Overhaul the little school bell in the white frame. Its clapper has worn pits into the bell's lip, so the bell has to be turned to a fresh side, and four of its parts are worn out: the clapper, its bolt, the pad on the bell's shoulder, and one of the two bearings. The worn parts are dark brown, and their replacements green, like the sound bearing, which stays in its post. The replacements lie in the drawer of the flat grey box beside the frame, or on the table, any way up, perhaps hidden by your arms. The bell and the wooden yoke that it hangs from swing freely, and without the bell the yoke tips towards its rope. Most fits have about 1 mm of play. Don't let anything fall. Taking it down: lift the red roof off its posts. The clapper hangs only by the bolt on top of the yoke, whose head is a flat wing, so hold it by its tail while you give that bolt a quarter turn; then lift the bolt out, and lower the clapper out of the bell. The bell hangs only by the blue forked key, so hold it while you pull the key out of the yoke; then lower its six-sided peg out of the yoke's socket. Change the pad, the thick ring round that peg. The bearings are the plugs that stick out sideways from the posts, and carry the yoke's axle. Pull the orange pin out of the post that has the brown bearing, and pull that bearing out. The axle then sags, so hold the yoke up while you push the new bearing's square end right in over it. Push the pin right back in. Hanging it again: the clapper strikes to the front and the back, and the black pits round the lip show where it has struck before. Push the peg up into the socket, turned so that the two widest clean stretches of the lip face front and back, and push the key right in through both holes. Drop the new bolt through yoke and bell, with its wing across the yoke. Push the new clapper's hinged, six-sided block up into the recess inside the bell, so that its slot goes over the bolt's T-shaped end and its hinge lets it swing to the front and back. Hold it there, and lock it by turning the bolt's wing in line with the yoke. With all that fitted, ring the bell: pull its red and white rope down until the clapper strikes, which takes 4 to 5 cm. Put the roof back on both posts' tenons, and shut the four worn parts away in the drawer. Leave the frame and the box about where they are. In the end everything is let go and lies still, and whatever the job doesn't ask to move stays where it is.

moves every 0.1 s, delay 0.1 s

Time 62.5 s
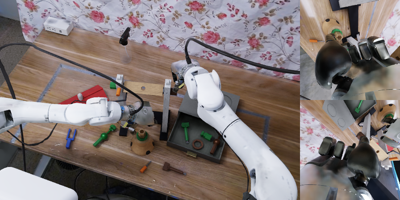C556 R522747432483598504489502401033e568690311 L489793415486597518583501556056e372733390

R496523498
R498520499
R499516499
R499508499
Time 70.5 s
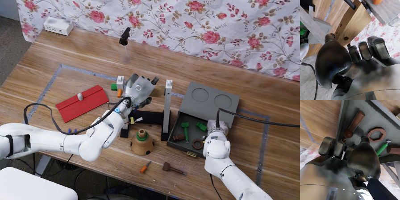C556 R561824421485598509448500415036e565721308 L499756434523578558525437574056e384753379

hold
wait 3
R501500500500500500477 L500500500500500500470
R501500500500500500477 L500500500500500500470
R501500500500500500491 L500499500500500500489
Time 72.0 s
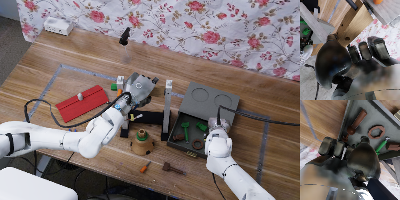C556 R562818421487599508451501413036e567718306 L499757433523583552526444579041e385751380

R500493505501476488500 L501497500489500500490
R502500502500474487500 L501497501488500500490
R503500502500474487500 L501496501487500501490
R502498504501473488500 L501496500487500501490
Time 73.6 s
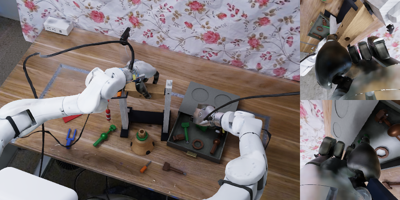C556 R556814434522592532581501442036e558712328 L499756433520598496526499597041e391737390

R500500502 L500496503
L500496502
L500498501
hold
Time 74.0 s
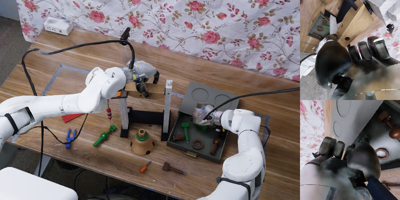C556 R556813434523592533583499444036e557712330 L499755433519598496526499597041e390734391

hold
hold
hold
hold
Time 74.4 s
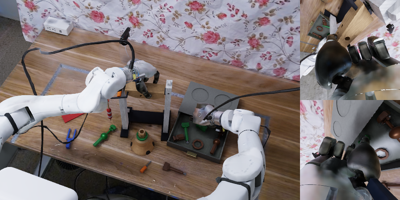C556 R556814434523592533583499444036e557712330 L499755433520598496526498597041e390734392

hold
R499507499500500500521
R499514499500501500521
R500522498500501500511
R501525498
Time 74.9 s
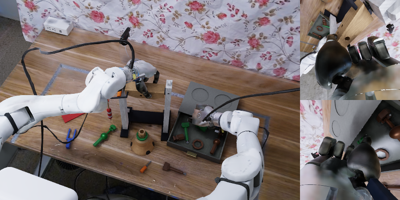C556 R556817434523592533583499444056e556714331 L499755433520598496526498597041e390734392

R501521499
R501517499
R501508500
R501504499
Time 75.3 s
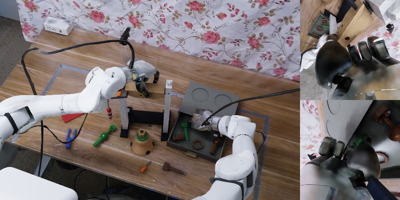C556 R556824434523592533582499443056e554719332 L499755433520598496526498597041e390734392

hold
hold
R501500500500500500473
R501500500500500500473
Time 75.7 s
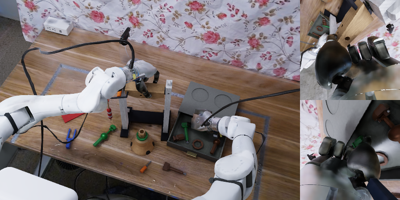C556 R556824434523592533582499443049e553719333 L499755433520598496526498597041e390734392

R500500500500500500489
R500500500500500500493
R500500500500500500493
R500500500500500500493
R501497495500497500490
R502493491501494500490
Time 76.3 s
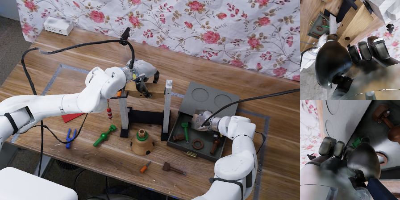C556 R556824434523592533583499444041e554719332 L499755433520598496526498597041e390734392

R506494485501491500490
R507498481501489500490
R507504485501492500490
R506506492501496500490
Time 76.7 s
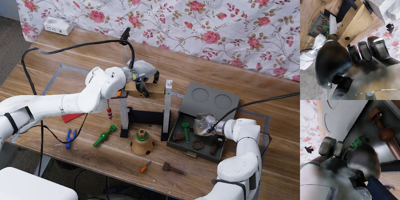C556 R557823428518591537589500455041e555718331 L499755433520598496526498597041e390734392

R503505497
R500502499
hold
hold
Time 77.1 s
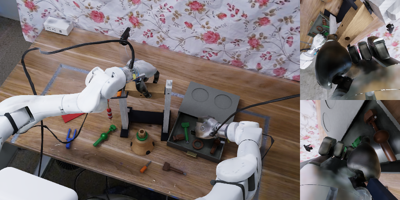C556 R558824426517591538591501458041e555720331 L499755433520598496526498597041e390734392

R500500500500500500520
R500500500500500500520
R500490500500500500513
R500480500
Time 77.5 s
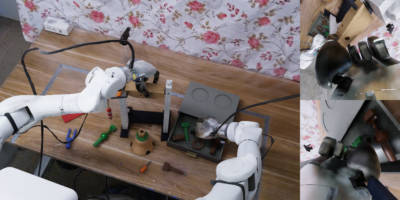C556 R558824426517591538591501458055e555719330 L499755433520598496526498597041e390734392

R502473501499504502500
R502474501498508504500
R501483500497517508500
R501491500496524512500
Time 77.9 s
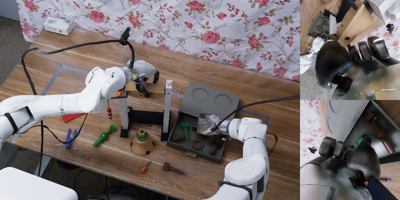C556 R559816426517593533586503449056e559714326 L499755433520598496526498597041e390734392

R499497497496526513500
R498499496496526513500
R497498496496527514500
R497497498496527514500
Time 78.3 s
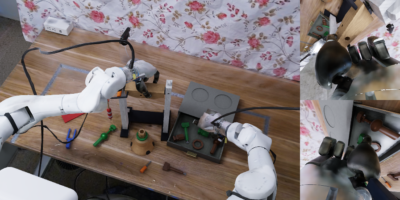C556 R559815425511597522560511421056e564714318 L499755433520598496526498597041e390734392

R497497499496526513500
R496498499496526513500
R497498499496527513500
R497498499496527513500
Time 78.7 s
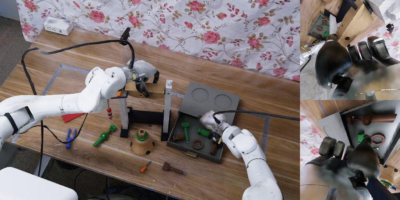C556 R559815424500599514522513403056e566715309 L499755433520598496526498597041e390734392

R497498500496527513500
R498498501497526513500e501508488
R500499502497525513500e500509492
R501500503497525512500
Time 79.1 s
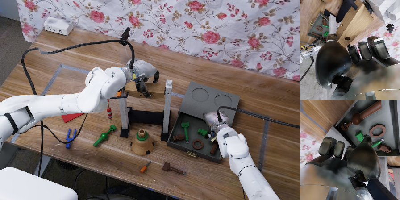C556 R559815424486598511482508402056e567717304 L499755433520598496526498597041e390734392

R501499503498518509500
R498498503498511506500
R499498503499505503500
R499498503
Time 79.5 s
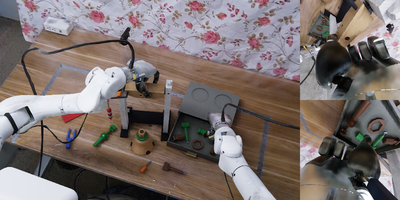C556 R560815424478597511459501409056e567718304 L499755433520598496526498597041e390734392

R499499502
hold
R500498501
R500498501
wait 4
R499507500500499500482
R498514501499498500482
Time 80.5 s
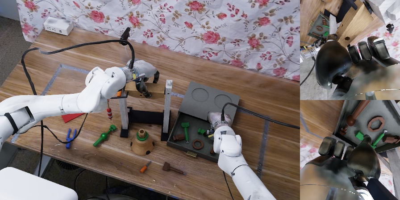C556 R560815425477597512459501409052e567719304 L499755433520598496526498597041e390734392

R499522499499499500492
R500525498
R500523497
R499518498
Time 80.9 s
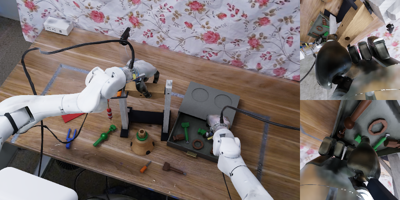C556 R560821426477597512460502408039e566721306 L499755433520598496526498597041e390734392

R499515496
R500500500500500500500
R500500500
R501503500
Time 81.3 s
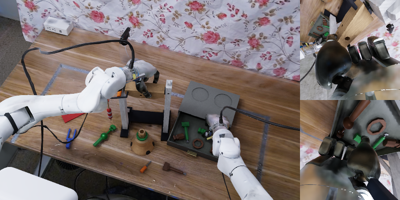C556 R559820427476596513461503408039e566722306 L499755433520598496526498597041e390734392

R499502500
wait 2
R500503496498500500500
R500505492497500499500
R500507494
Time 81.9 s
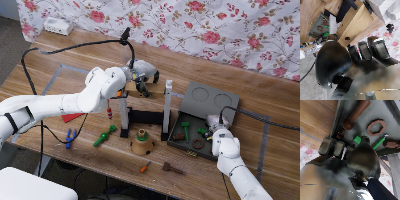C556 R559821426477597511460501408039e565722307 L499755433520598496526498597041e390734392

R500509497
R500510498
R500510498
R500507499
